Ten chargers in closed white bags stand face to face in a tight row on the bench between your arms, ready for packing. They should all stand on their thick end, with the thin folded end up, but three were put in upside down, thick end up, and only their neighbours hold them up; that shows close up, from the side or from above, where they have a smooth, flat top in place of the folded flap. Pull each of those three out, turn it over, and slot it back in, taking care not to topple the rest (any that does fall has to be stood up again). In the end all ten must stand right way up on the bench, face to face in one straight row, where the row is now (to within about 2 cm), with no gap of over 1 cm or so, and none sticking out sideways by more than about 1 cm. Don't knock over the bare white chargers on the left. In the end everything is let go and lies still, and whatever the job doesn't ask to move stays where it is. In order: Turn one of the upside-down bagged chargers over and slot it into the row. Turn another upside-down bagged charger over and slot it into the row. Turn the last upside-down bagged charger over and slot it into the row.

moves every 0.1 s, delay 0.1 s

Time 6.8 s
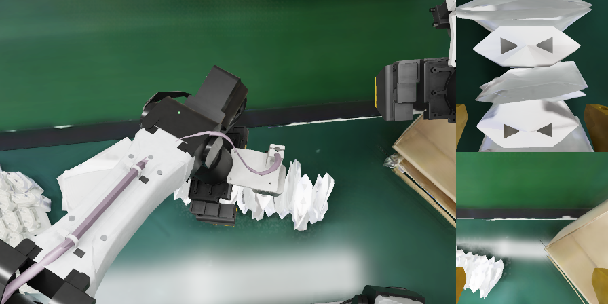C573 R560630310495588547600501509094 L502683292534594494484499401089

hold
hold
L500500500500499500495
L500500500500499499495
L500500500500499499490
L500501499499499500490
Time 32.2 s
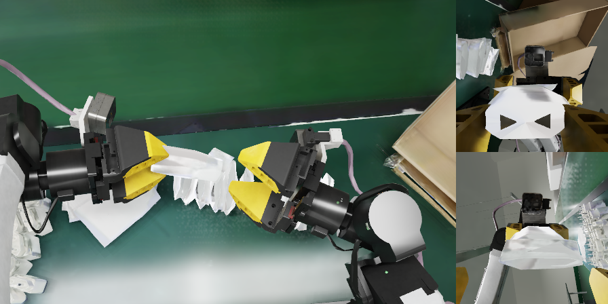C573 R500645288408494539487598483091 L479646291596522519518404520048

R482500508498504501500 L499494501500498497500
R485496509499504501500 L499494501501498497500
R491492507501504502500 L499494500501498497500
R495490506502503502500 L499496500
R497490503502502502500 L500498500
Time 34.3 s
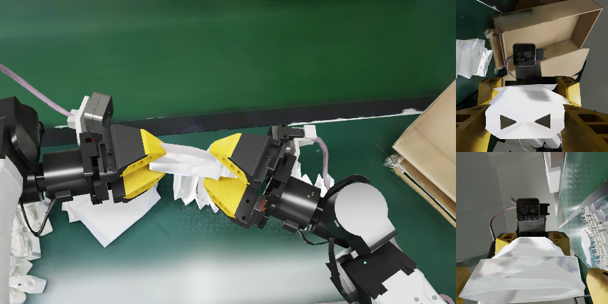C573 R493645290409495541486597479084 L479644292596519521514403520048

R500503500500500499490
R500502500500500499490
R500502500500500499490
R500501500500500500490
R500500500501500500490
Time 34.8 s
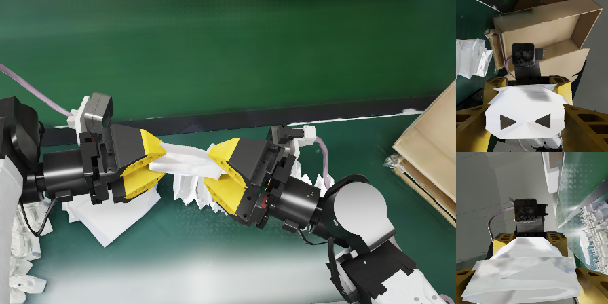C573 R493646290409496541486597479065 L479644292596519521514403520048

R500500500500500500490
R501499500501500500490
R501499499501500500490
R500499499501500500495
R501499499501500500495
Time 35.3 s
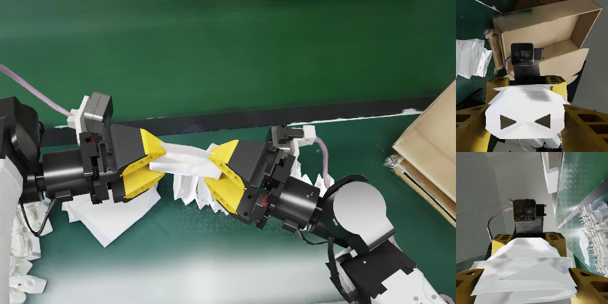C573 R493646290409497541487597478057 L479644292596518522514403520048

R501499499501500500495 L500500499500500501539
R500499499501500500505 L499500499500500501539
R507500498 L494501502500498501520
R513502498 L488502505500496501500
R516504498504496494500 L480501508500492501500
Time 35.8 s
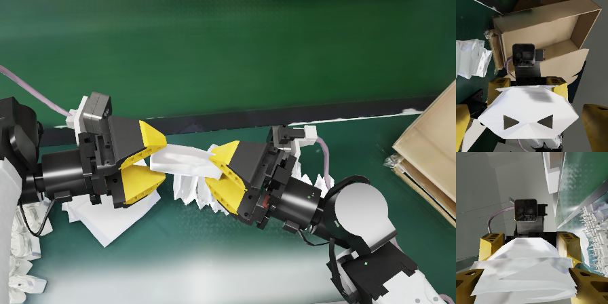C573 R494645290409496542486597481057 L478644292596519523514403520085

R515510499507492487500 L475501511501490501500
R509510499514485479500 L476501511501490501500
R503497499523480476500 L478501511501491501500
R500491499529476474500 L483501509500493500500
R500491498532474474500 L486501507500494500500
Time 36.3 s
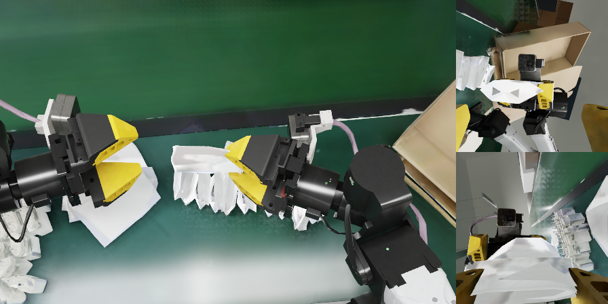C573 R499650293407516534512598484057 L470644294592519535511403522085

R501491499535473475500 L492501505499497500500
R502489501537472476500 L495501504
R503491503538471476500 L497501503
R504492506537471477500 L497501503
R506495508537471477500 L497501503
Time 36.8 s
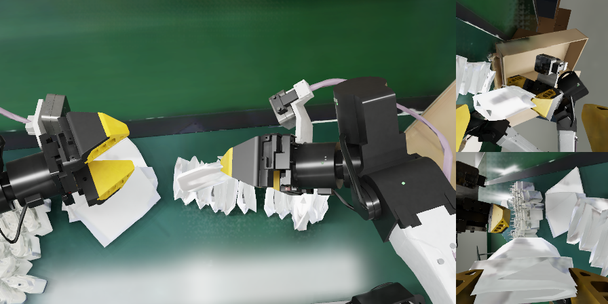C573 R500651291411545509546587517057 L467644295590519538511403522085

R508498509534472476500 L497501503
R508501507532471475500 L497501503
R507503506529471474500 L498500503
R509505505527470474500 L499499502
R510507504524471474500 L499498501
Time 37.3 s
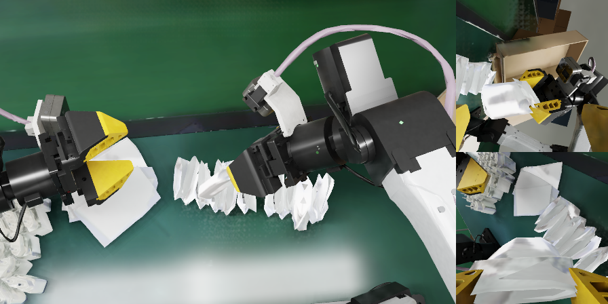C573 R504649291429570499555556562057 L467645295590519538510403523085

R512509504522471474500 L499498501
R512510503520471474500
R513511503518472475500
R513512502516473476500
R512512502513477479500
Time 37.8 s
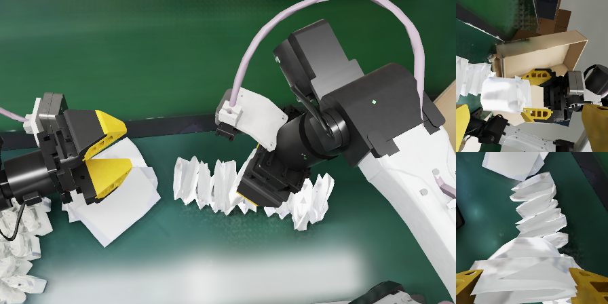C573 R507652290455590498537520591057 L467644296590519539511403522085

R511512502511480482500
R509510502508485486500
R507508501505489489500
R505506500502494493500
R503505500500497496500
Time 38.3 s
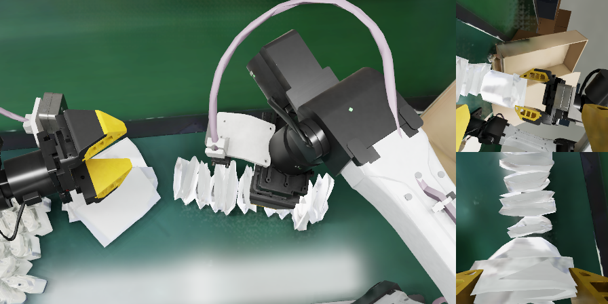C573 R511655290473596504516501599057 L467644296590519539511403522085

R501504499498499498500
R500504498
R500504498497500499500
R499503499
R499502499
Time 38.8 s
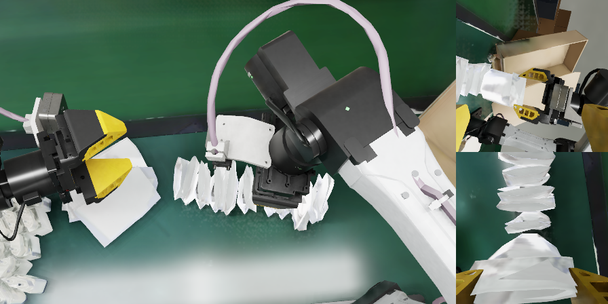C573 R511655290475597504514500599057 L467644296590519539511403522085

hold
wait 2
R499508499
R500516499
R500531498
R502541495
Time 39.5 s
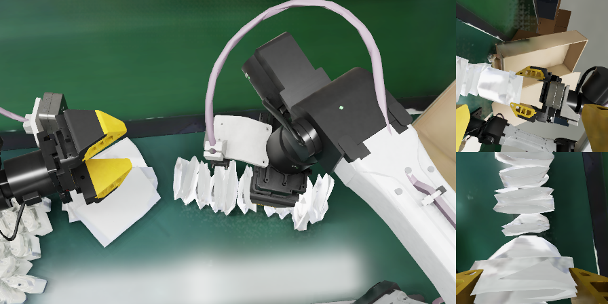C573 R511659291475597504514500599057 L467644296590519539511403522085

R503530494
R503526494
R501525497
R502527495
R503519494
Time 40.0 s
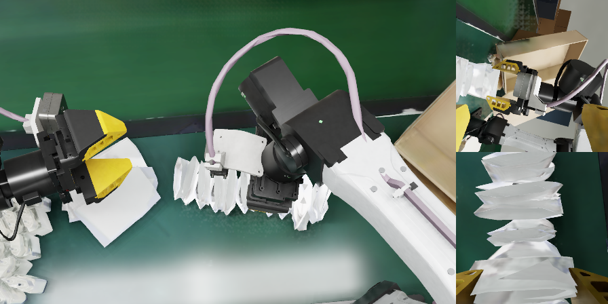C573 R510672291476597503514501599057 L467644296590519539511403522085

R503516495
R502515496
R502516496
R502514496
R502513496
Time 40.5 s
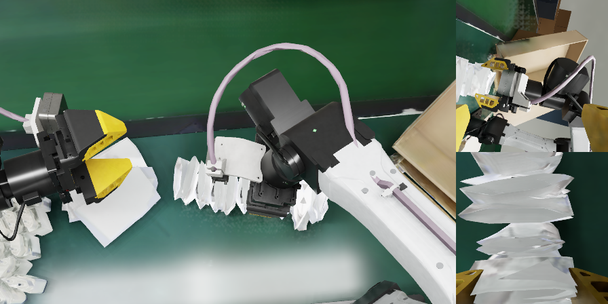C573 R511677291475597503514500599057 L467644296590519539511403522085

R502514496
R502514496
R502515496
R502512496
R503510495
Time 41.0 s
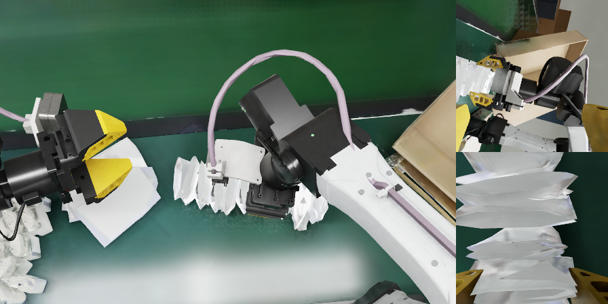C573 R510680292475597504514500599057 L467644296590519539511403522085

R502508495
R502507495
R502507496
R502507496
R502505496
R501503498
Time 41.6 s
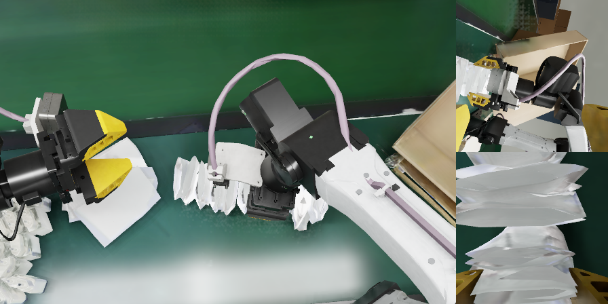C573 R511682291476597503514501599057 L467644296590519539511403522085

hold
hold
hold
hold
R500500500500501500530
R500499500500501500530
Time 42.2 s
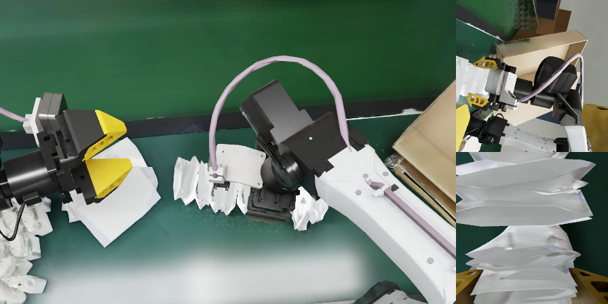C573 R511683290476597502514501599064 L467644296590519539511403522085

R500490500500500500516 L506503499504504503500
R500480500 L512506498507508506500
R505464507 L523511497513516511500
R507450517504500502500 L533514495517523515500
R523454533510509509500 L538517493521527517500
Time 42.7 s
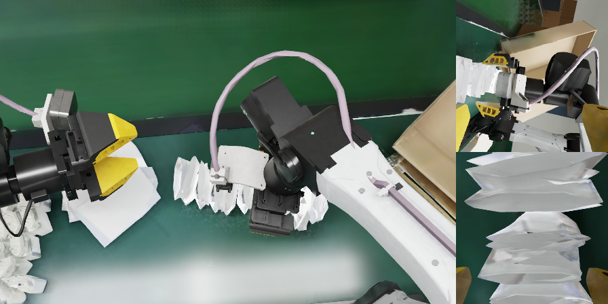C573 R513678289478598498514505599086 L471646296592523531519403514085

R538466545514517515500 L538519493523528519500
R554473551516521518500 L538520492524529519500
R559475551515520519500 L538520492524529519500
R558479546513517518500 L537521492525529519500
R554480545513515518500 L536521493525529519500
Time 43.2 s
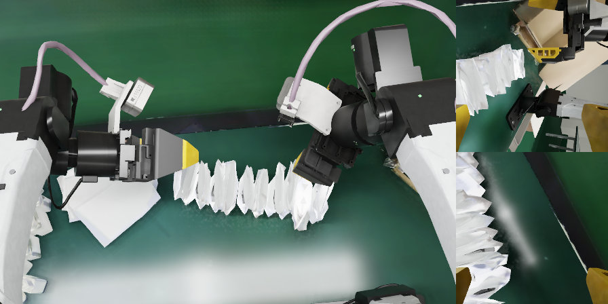C573 R533667309463590523544495590086 L487652294592540504539412474085

R544480542512512517500 L536521493526529519500
R537478540512511515500 L536522494526529519500
R526479531510507511500 L536522494526530519500
R520481524508505509500 L535522495527530518500
R511485516506503506500 L535521495528530518500
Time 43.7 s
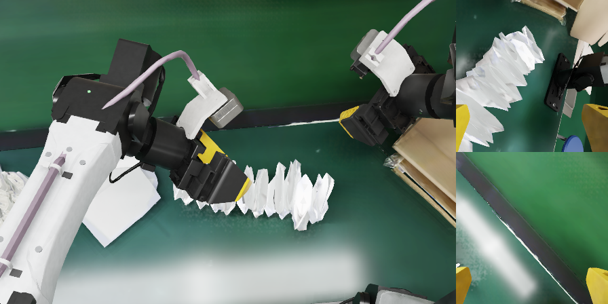C573 R550663323454579540562496579086 L503659291577562485538436433085

R506487511505501503500 L535520495528529517500
R503489508504500501500 L536519496529529517500
R503490507503500500500 L536519497529529517500
R504490507 L537519497529530517500
R504490507503501500500 L537519497530530516500
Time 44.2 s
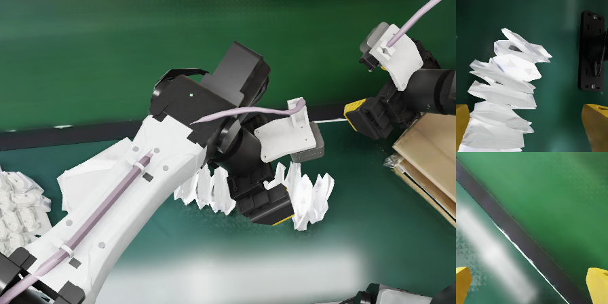C573 R551662325451576543563497578086 L520666288555582482513470406085

R504493505 L530525499526525513500
R502497502 L523530500522520511500
R501498501 L511534502514512508500
L504536501508507506500
L497534497503503505500
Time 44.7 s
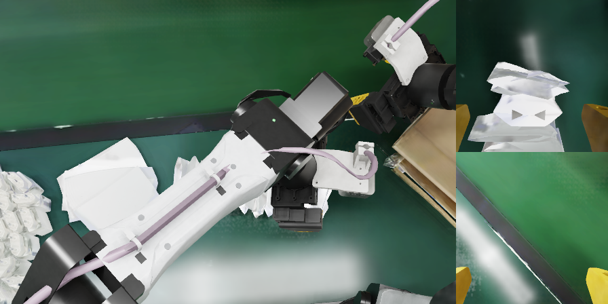C573 R552660327451575544563495577086 L532675289540591493488497401085

L495531494501502505500
L497522492500502504500
L498515492500502504500
L498512492499502503500
L499511492499502503500
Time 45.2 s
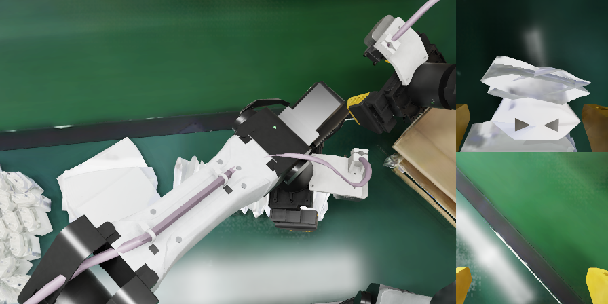C573 R552660327451575545563495577086 L531681289538592494487499401085

L499510492499502503500
L499510492499502502500
L498509493
L499506496
L500502499
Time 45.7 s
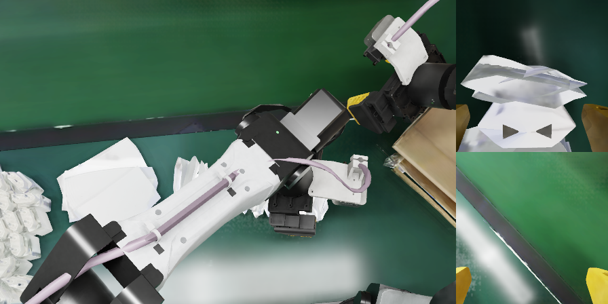C573 R552660327451575545563495577086 L530683287536593493486498401085

hold
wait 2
L500500500500500500495
L500500500500500501495
L500500500500500501490
L500500500500500500490
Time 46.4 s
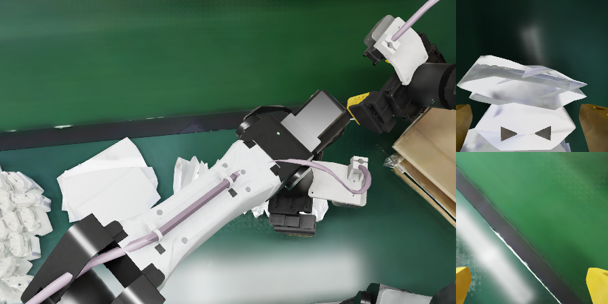C573 R552660327451575545563495577086 L531684287536593493485498401079

L500498500500500500490
L500498500500500500490
L500498500500500500490
L500498500500500500490
L500498500500500499490
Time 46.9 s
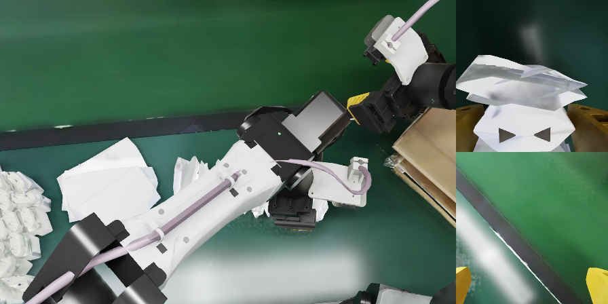C573 R552660327451575545563495577086 L530684287536593493485498401060

L501498501501500499490
L501498500500500499490
L500498500500499499490
L500498500500499499490
L500498500500500500495
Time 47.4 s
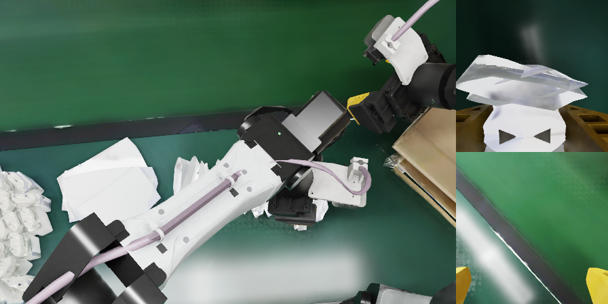C573 R552660327451575545563495577086 L530684287536593493485498401048

L500498500500500500495
L504491503501500499495
L507484505501500498505
L509471507502500497500
L510462508503500496500
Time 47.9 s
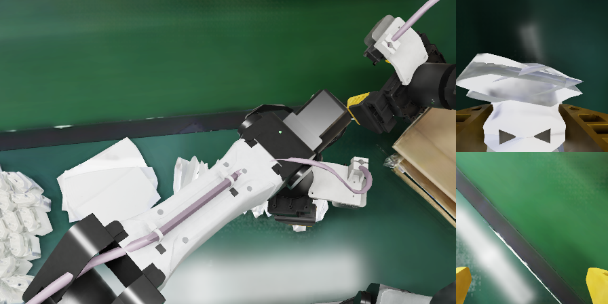C573 R552660327451575545563495577086 L530682287535593492485497401048

L509453507503500496500
L509447507503500496500
L506439507503499496500
L503436506503499497500
L491454506495492495500
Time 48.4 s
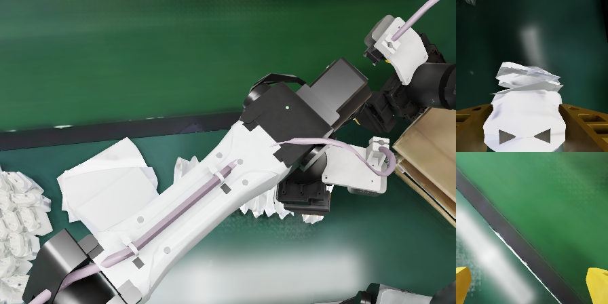C573 R552660327451575545563495577086 L531663288535593492485498401048

L481473508489486493500
R494498498498503505500 L470489506479478490500
R487497497496507510500 L465490504475473486500
R474495492493513519500 L466487499473472483500
R463494486489517526500 L471483497472472480500
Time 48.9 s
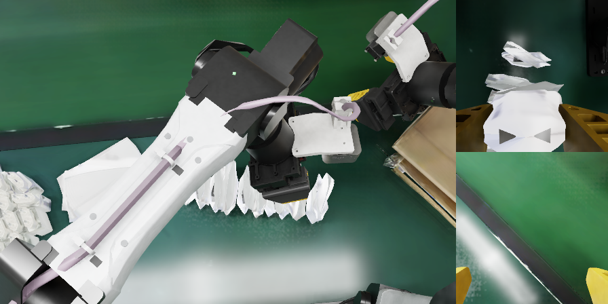C573 R551659328451573547567498574086 L521656290545588485507479402048

R452493479485518533500 L474482497472472479500
R448492477482518538500 L474482498471472479500
R449493473479518541500 L474482498471472479500
R449494470477516543500 L474482499471472479500
R451494467474514544505 L474481499472472478500
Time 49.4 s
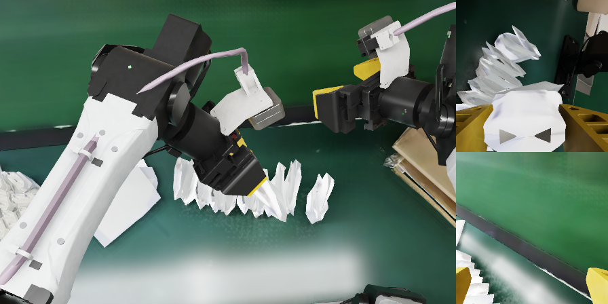C573 R536654323437557553576533556086 L507654291569569480535443425048

R452495464472512545505 L474480500473472478500
R455496462470509545500 L473480501473472478500
R457497460468507545500 L473480502473472478500
R459500458465504544500 L472480503473472478500
R462502457462502543500 L472480503473473479500
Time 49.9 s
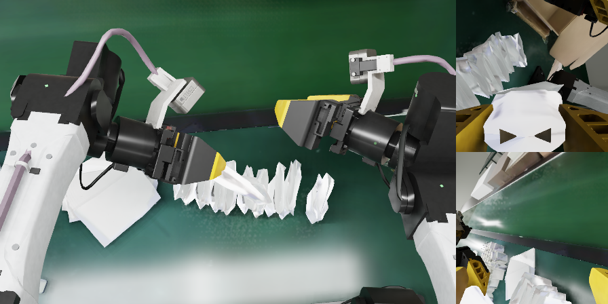C573 R520648312420529553552577537090 L494652292588546492541415466048

R465505456460499542500 L473480504475474480500
R468506457459498541500 L475481504477475481500
R473509460459497537500 L479483503480479483500
R478511465459497533500 L482484502482482484500
R485512477465499525500 L487486503487487487500
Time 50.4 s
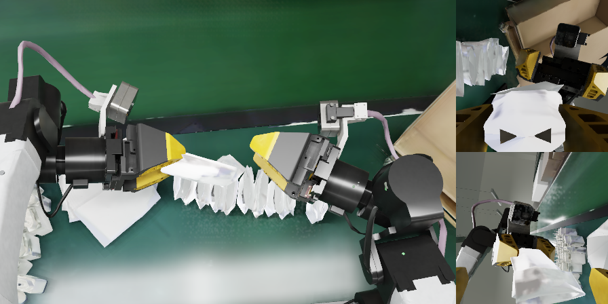C573 R507644293409501541505600508090 L483648292595528511527404507048

R490512486472501519500 L491488502491490490500
R489510498480503511500 L495490502495493492500
R486510504486504506500 L497492501497495494500
R483509509491505502500 L498493501499496495500
R481507511495505501500 L497493501501497496500
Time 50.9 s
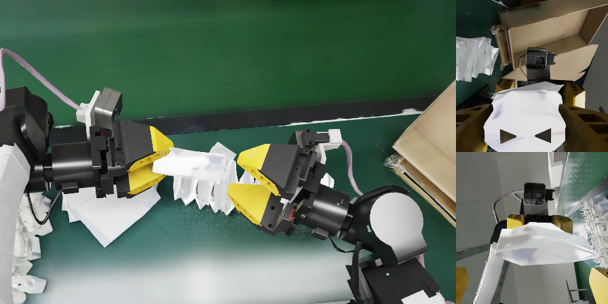C573 R500644287407494537486597482090 L480646293596522516519404521048

R483503512498506500500 L497493500501497497500
R486500512499506500500 L497494501502497497500
R492497510501506500500 L499495500501498497500
R497495508502505500500 L499497500
R499495505502504500500
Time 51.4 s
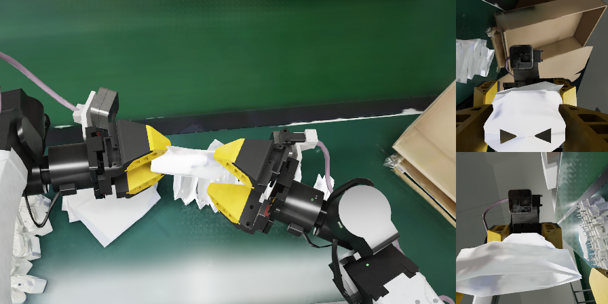C573 R494647289408497539487596477090 L480645293596519519516403520048

R499495504502503500500
R499496503502503500500
R499496503502503500500
R499497502
R500498502
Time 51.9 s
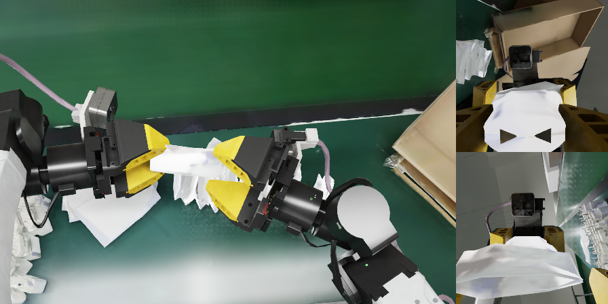C573 R494646290409496541486596478090 L480644293596518519515403520048

hold
hold
hold
hold
hold
